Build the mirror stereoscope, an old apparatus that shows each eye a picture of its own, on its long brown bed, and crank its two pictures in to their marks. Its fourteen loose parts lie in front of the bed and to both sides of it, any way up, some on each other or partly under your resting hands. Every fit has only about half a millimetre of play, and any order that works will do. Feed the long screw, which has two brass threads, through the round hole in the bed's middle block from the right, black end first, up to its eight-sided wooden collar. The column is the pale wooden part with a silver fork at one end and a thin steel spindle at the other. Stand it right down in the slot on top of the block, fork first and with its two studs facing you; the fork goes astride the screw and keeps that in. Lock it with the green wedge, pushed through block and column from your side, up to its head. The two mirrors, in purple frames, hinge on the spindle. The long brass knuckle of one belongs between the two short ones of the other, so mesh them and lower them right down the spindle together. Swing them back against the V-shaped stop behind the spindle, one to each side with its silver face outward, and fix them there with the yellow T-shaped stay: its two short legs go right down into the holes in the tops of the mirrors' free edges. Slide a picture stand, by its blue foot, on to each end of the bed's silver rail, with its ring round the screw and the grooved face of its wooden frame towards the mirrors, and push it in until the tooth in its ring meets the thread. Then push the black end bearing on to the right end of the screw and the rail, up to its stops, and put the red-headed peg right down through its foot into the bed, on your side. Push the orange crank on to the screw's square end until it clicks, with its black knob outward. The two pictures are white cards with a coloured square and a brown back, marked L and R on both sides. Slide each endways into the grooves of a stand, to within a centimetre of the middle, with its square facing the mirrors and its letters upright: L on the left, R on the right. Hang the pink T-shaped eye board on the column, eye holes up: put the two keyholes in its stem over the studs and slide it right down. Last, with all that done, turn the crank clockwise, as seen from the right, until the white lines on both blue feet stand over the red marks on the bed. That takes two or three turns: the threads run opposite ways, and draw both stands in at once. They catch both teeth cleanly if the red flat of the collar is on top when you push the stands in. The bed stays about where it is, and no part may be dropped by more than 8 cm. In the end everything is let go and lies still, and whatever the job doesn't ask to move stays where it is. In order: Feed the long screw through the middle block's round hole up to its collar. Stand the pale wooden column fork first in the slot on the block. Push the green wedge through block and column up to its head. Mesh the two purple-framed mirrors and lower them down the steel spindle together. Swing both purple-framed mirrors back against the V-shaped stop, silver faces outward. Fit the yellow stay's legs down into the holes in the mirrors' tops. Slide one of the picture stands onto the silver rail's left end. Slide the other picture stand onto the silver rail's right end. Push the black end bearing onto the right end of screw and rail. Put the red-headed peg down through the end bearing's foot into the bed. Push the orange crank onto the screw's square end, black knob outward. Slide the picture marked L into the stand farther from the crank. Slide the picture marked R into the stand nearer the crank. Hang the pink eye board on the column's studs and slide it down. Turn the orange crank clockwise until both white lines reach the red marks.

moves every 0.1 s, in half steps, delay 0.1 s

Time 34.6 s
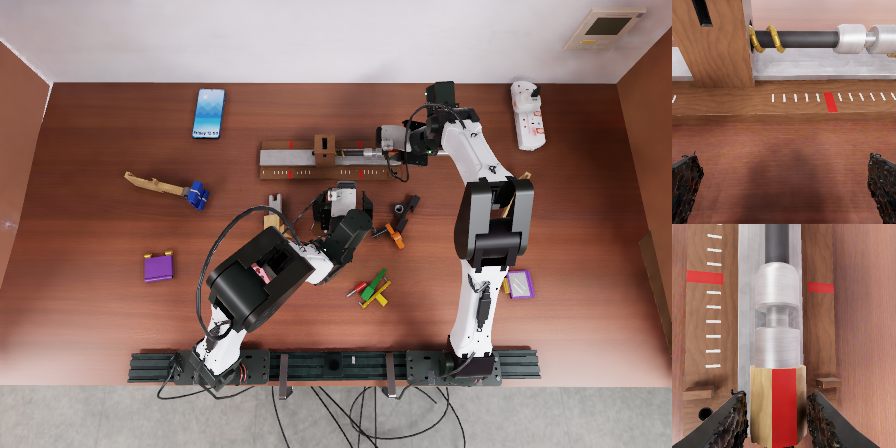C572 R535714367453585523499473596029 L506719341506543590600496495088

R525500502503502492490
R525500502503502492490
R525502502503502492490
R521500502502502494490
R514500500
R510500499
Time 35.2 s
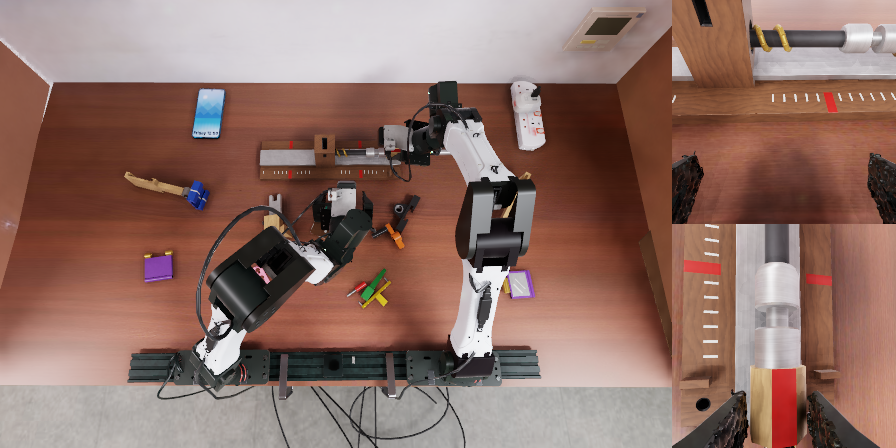C572 R537714368453585524498473596029 L506719341506543590600496495088

R508502498
R506502499
R504504498
R504504498
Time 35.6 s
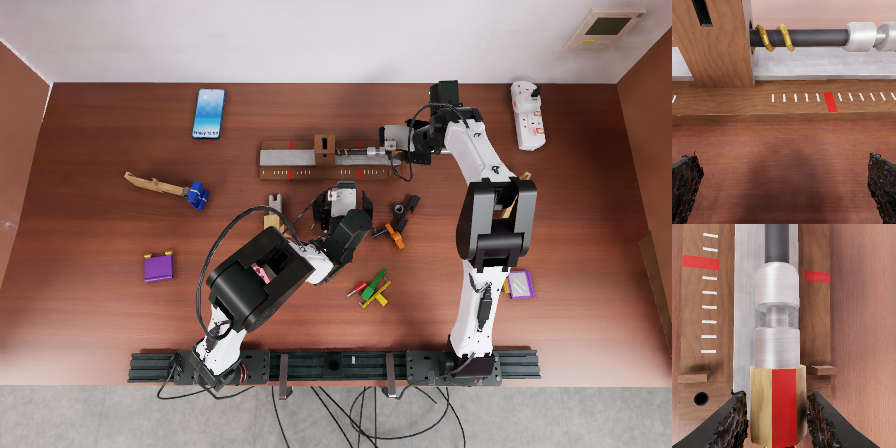C572 R538714368454586524498472596029 L506719341506543590600496495088

R504504498
R504504498
R504504498
R502504497
R501504498
R501504498
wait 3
R495504497
R489506495497498501490
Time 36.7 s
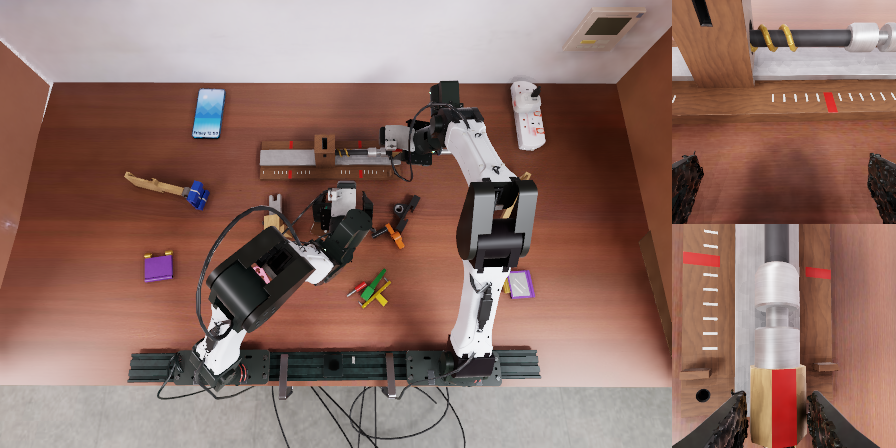C572 R538714368455586524498472596029 L506719341506543590600496495088

R483508493
R478508493498496503490
R475510491498496503490
R469512489498494503490
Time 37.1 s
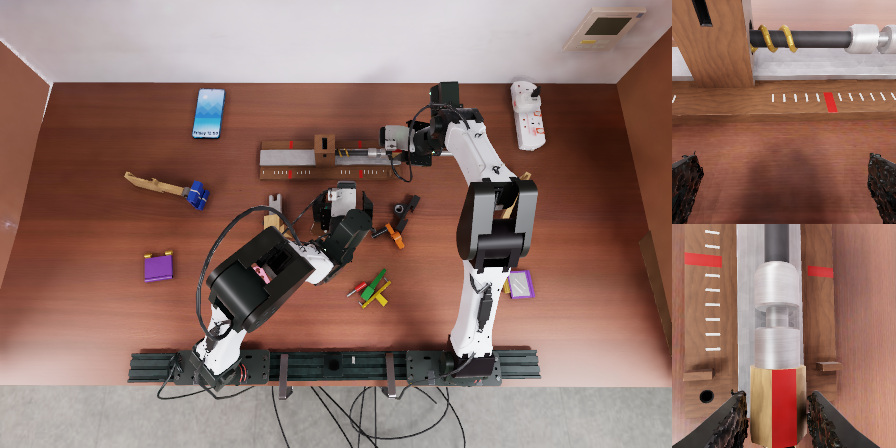C572 R538715367455586524500473596029 L506719341506543590600496495088

R466512487497492505490
R463510487497492505490
R463510487498492506490
R459510489499492502490
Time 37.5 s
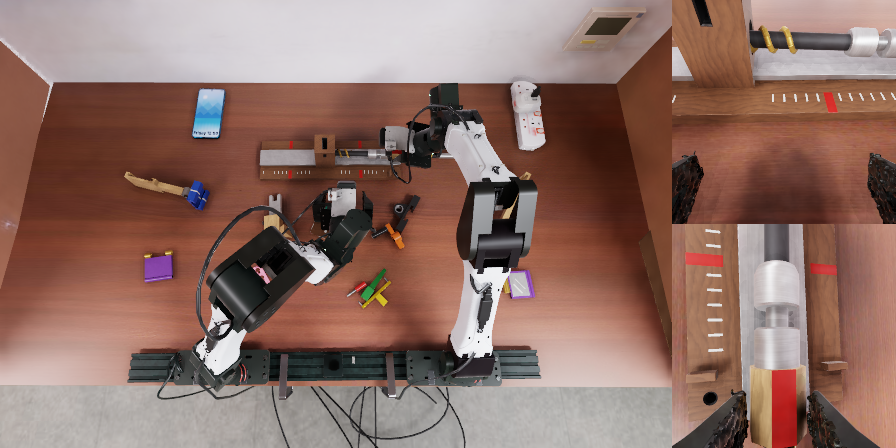C572 R538715367455586523501474597029 L506719341506543590600496495088

R458508491500492500490
R452504492500490500490
R445504492502490501490
R442504493501490503490
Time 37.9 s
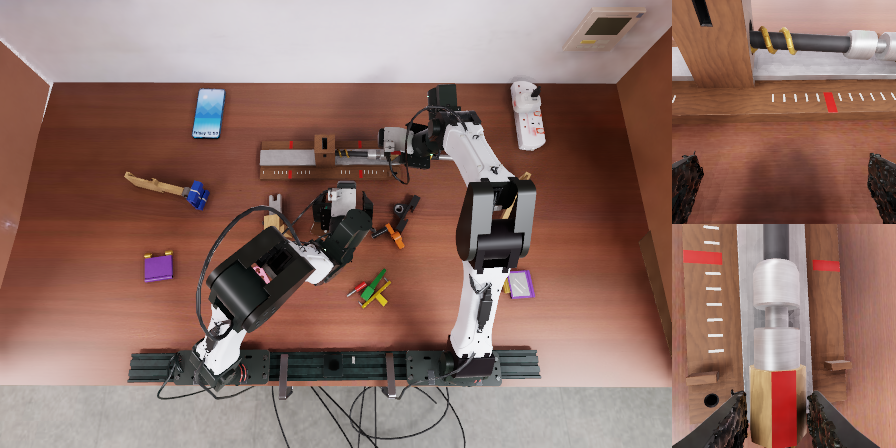C572 R538716367457587524502475597029 L506719341506543590600496495088

R438504492499488504490
R435502490500488507490
R433502492500488507490
R429500491502488508490
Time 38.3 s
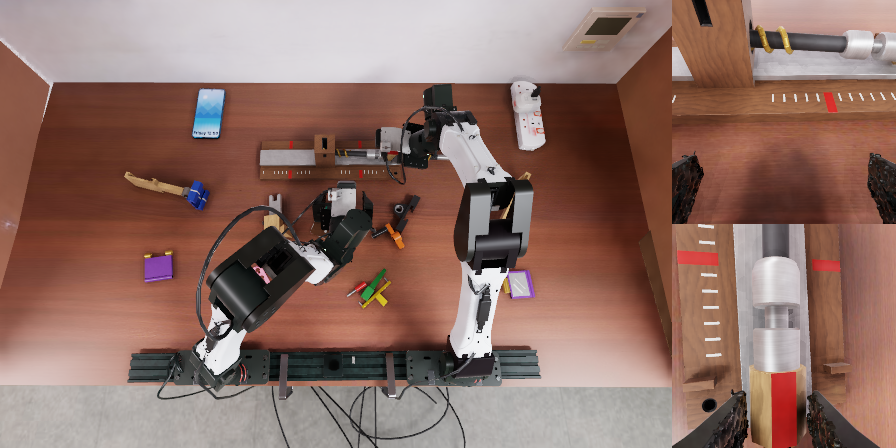C572 R537716367460588524502474597029 L506719341506543590600496495088

R427498494501488510490
R422496494501486513490
R427496494501488513490
R439494498501488513490
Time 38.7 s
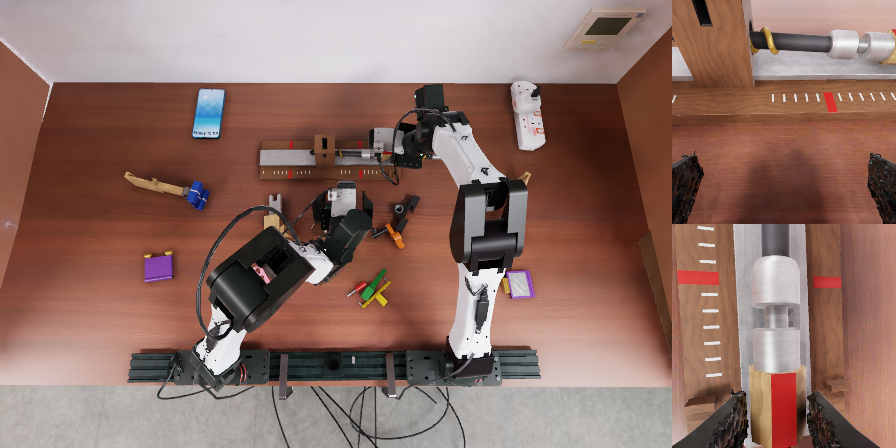C572 R534716367461589525502474596029 L506719341506543590600496495088

R438492499503486514490
R432488500503486514490
R431488502503486514490
R426486503503486514490
R420486504504486515490
R416484504504488515490
R410486502503486517490
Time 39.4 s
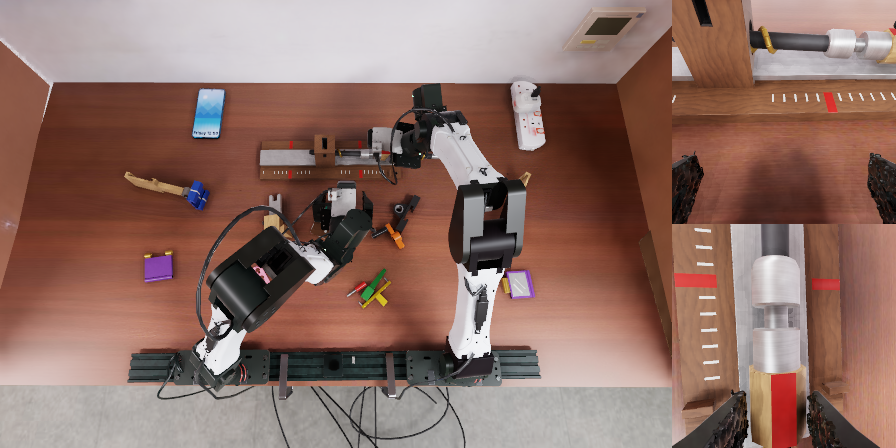C572 R533716367462589525502473596029 L506719341506543590600496495088

R405486502503486517490
R401484501502486518490
R396484500504486519490
R500500500500500500490
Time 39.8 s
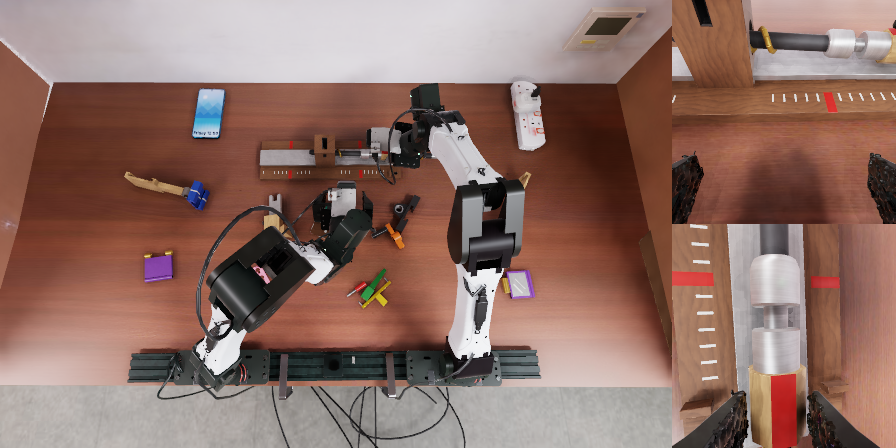C572 R533716367465590526502473596029 L506719341506543590600496495088

hold
R493500500
R486500500
R488500499501498503490
R496500499500498500490
R500500500
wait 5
R493496500
R488494499500494500490
R483492501502492501490
R482490502502492501490
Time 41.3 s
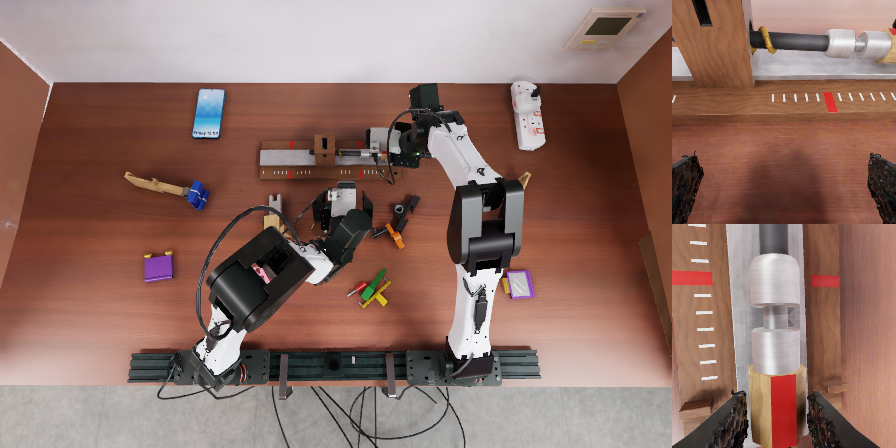C572 R534716367466590526502473596029 L506719341506543590600496495088

R479488498503496499490
R477488494504498501490
R475488488502502501490
R479490488
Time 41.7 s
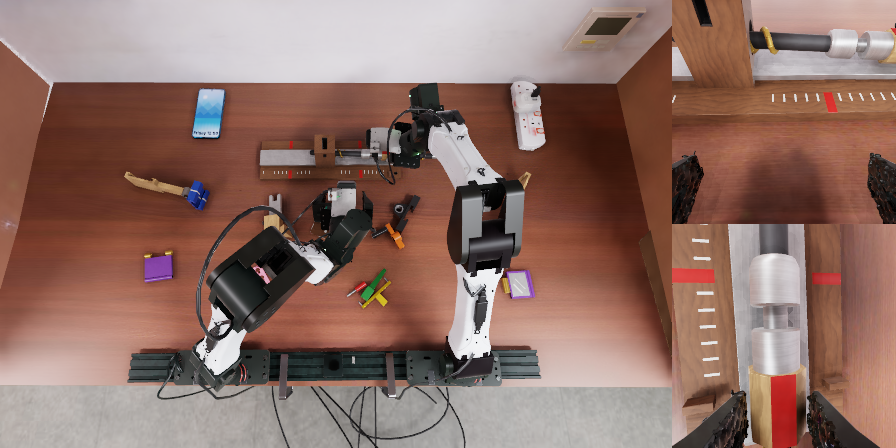C572 R534716367467591526503473596029 L506719341506543590600496495088

R472486491501498498490
R469484496502494497490
R466480497503492495490
R463476502503490492490
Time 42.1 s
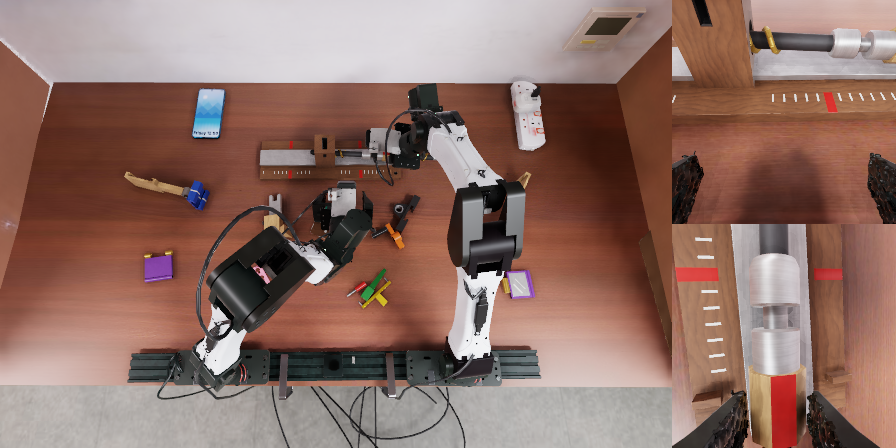C572 R534715366469591526504474596029 L506719341506543590600496495088

R463478504504490493490
R464484510506486499490
R467492514505482503490
R468492519504478505490
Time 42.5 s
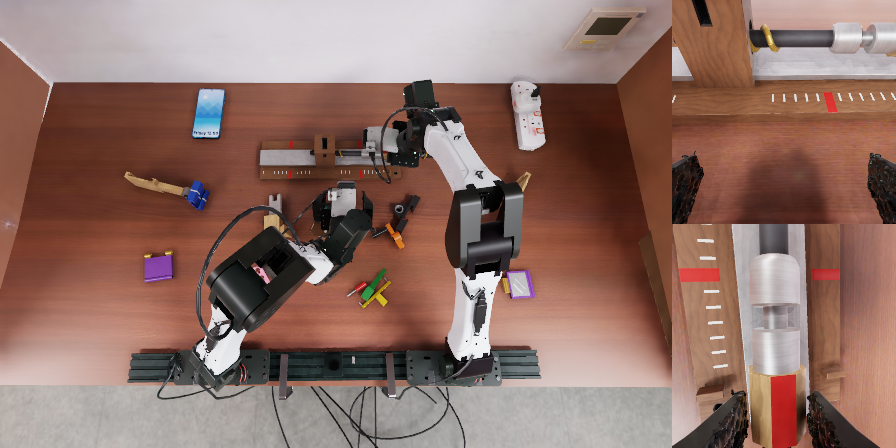C572 R534713366474593526502473596029 L506719341506543590600496495088

R465498520502478508490
R462508518502480516490
R459516511503484521490
R457522507501486524490
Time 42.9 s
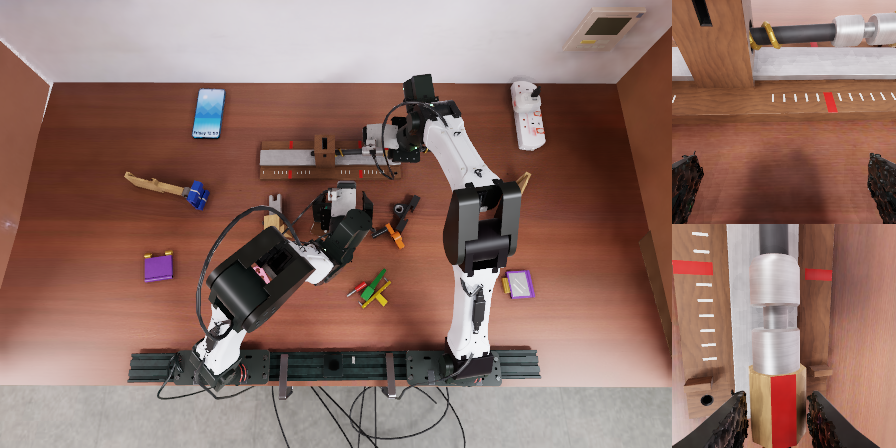C572 R534712368475593526497472596029 L506719341506543590600496495088

R459524504498486525490
R458524494495492526490
R457520486496496524490
R456518480496500521490
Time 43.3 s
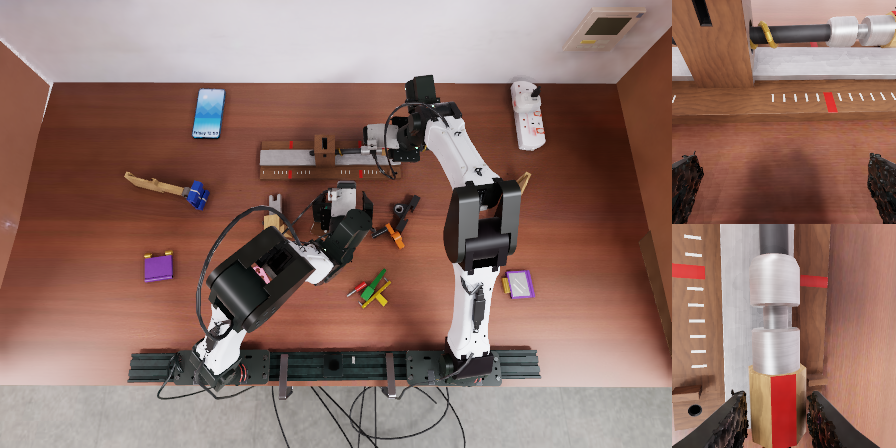C572 R533714369470592527496471595029 L506719341506543590600496495088

R458512477495504518490
R462498477498504511490
R466488479498502503490
R465482481497504501490
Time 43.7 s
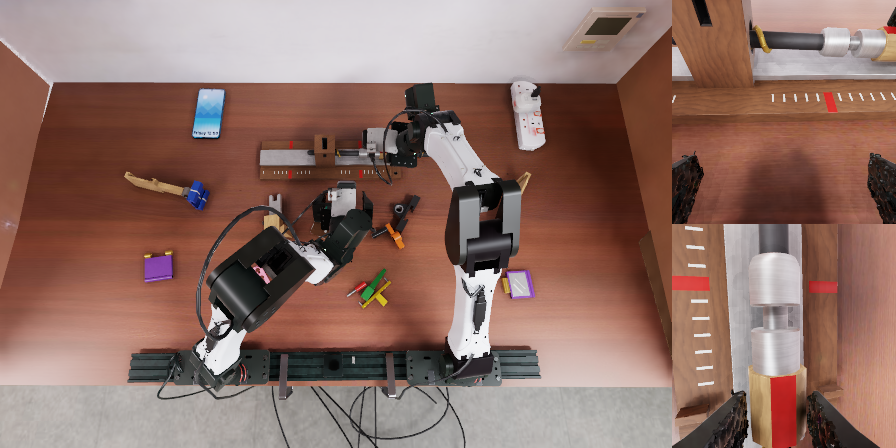C572 R532716368468591528501471596029 L506719341506543590600496495088

R463482483498502499490
R463480490498496499490
R463480497501490498490
R464478507501484498490
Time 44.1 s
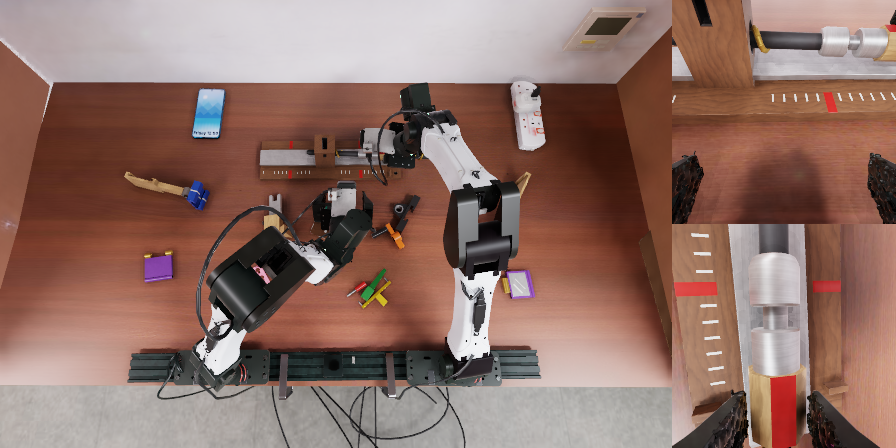C572 R532715366472592527503473596029 L506719341506543590600496495088

R462478510504482498490
R460490517506480506490
R457504517503478514490
R459512518501478520490
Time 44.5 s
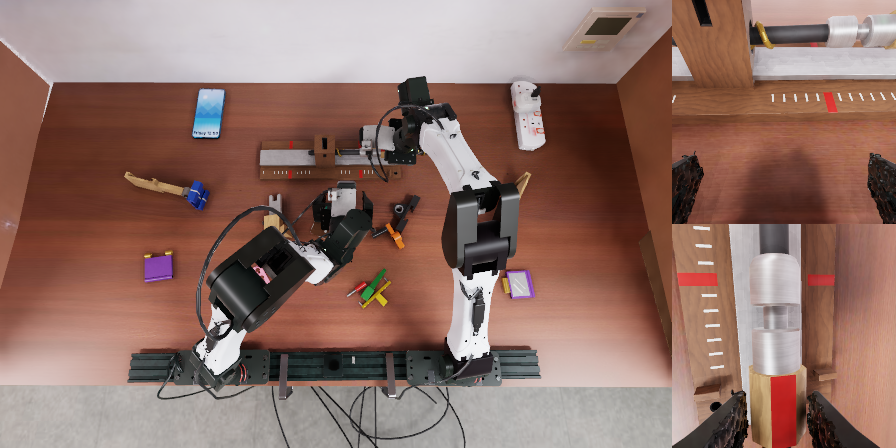C572 R533712367477593527500472596029 L506719341506543590600496495088

R457512514500478522490
R458514508499484523490
R460516502501490524490
R458520498499492526490
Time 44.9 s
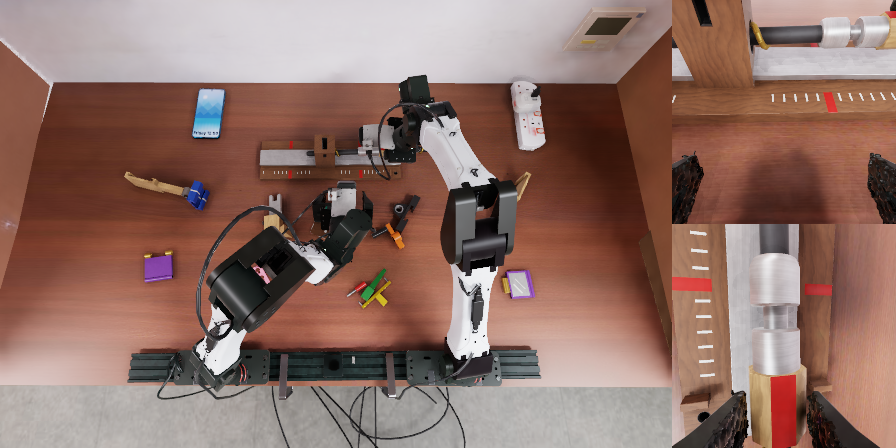C572 R532713368473593526496472596029 L506719341506543590600496495088

R460522492497494527490
R461512486496498521490
R462506482496502517490
R461500479497504512490
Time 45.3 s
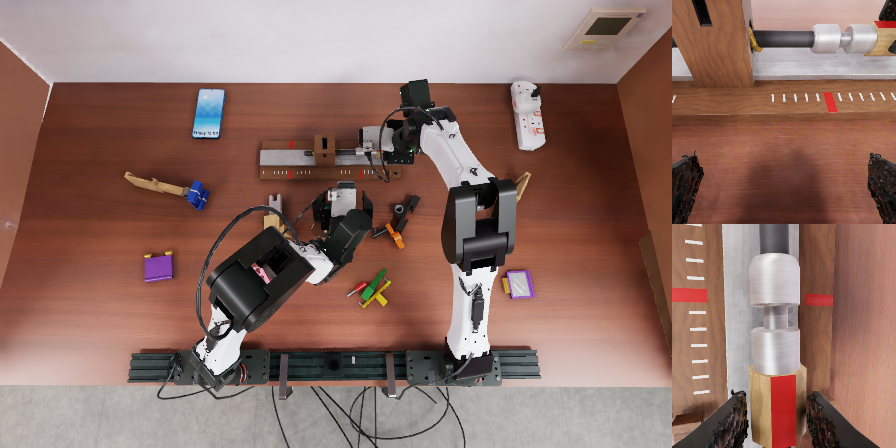C572 R530716369468591527498471596029 L506719341506543590600496495088

R463494476497506508490
R469488482499502502490
R472480488499498497490
R474476495500494493490
